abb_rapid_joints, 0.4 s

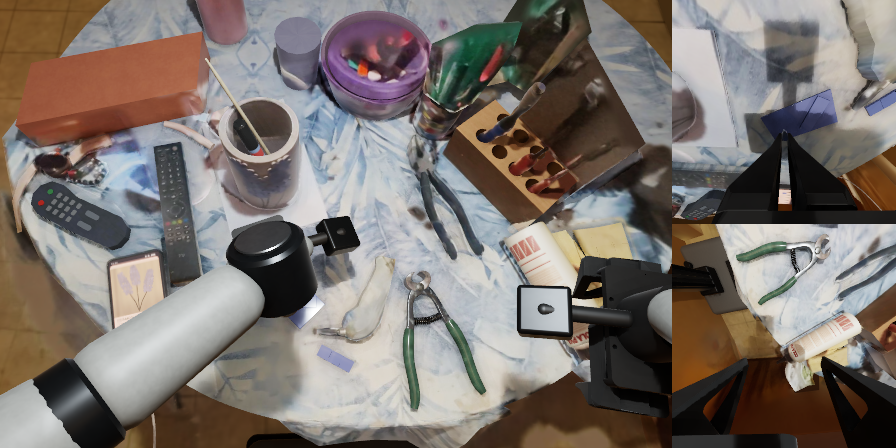R joints -61 65 -78 -123 9 55 -48, 348 -214 176, 0 0 -100, 98 -17 0, 89. L joints -40 25 -62 -82 -6 61 -49, 452 117 34, -1 0 -100, -94 -33 1, 7. Camera 308 68 638, 34 -6 -94, -3 -100 5
T_ROB_R: MoveAbsJ [-60.6,64.9,-77.7,-123.0,8.7,55.4,-48.3], vmax, fine, tool0;
T_ROB_R: g_MoveTo 88.8;
T_ROB_L: MoveAbsJ [-39.8,24.5,-62.3,-81.9,-6.1,61.2,-49.0], vmax, fine, tool0;
T_ROB_L: g_MoveTo 6.9;

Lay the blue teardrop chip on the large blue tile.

T_ROB_R: g_MoveTo 90.0;
T_ROB_L: MoveAbsJ [-38.7,23.7,-61.8,-79.4,-7.0,59.0,-48.8], vmax, fine, tool0;
T_ROB_L: g_MoveTo 1.0;
